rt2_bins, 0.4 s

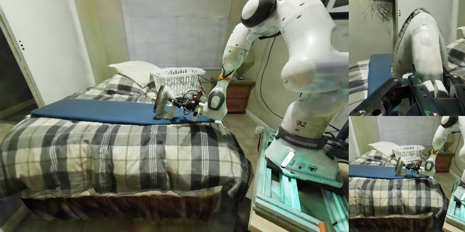R 623 -110 178, 97 18 14, 18 -98 -2, 33. Camera 150 585 493, 48 -74 -46, -84 -55 1

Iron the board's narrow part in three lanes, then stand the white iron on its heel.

0 129 128 129 127 128 128 255
